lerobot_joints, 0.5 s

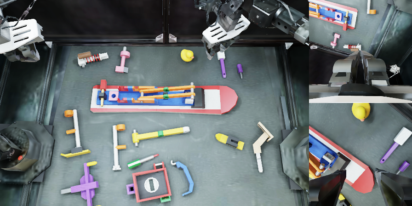R joints -51 15 -4 13 77 1, 304 -156 146, -11 16 -98, 57 -80 -19, 43. L joints 57 -29 17 0 89 -49, 199 334 285, 18 -12 -98, -24 96 -16, 0. Camera -127 -7 849, 35 5 -94, 3 -100 -4
{"right_j1.pos": -51.5, "right_j2.pos": 15.5, "right_j3.pos": -4.1, "right_j4.pos": 12.9, "right_j5.pos": 76.9, "right_j6.pos": 1.3, "right_grip.pos": 70, "left_j1.pos": 56.5, "left_j2.pos": -29.0, "left_j3.pos": 17.1, "left_j4.pos": 0.1, "left_j5.pos": 89.1, "left_j6.pos": -48.7, "left_grip.pos": 0}

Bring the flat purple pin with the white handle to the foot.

{"right_j1.pos": -57.6, "right_j2.pos": 30.9, "right_j3.pos": -20.9, "right_j4.pos": 8.5, "right_j5.pos": 87.2, "right_j6.pos": 17.7, "right_grip.pos": 69, "left_j1.pos": 56.5, "left_j2.pos": -29.0, "left_j3.pos": 17.1, "left_j4.pos": 0.1, "left_j5.pos": 89.1, "left_j6.pos": -48.7, "left_grip.pos": 0}
